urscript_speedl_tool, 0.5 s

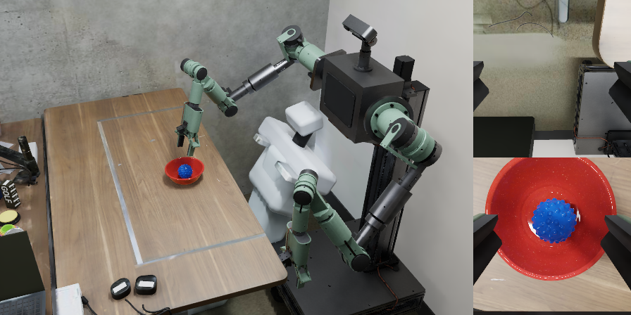R -211 1129 1701, -22 96 -15, -59 -1 81, 68. L 180 1205 1095, -1 100 2, -35 -3 94, 75. Camera 1269, 0 56 83, 100 0 0

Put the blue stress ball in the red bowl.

speedl(in_tool([0.001, 0.000, -0.001, 0.00, 0.00, -0.02]), a=5) # right
rq_move(17) # right
speedl(in_tool([0.000, 0.000, 0.000, 0.00, 0.00, 0.00]), a=5) # left
rq_move(0) # left
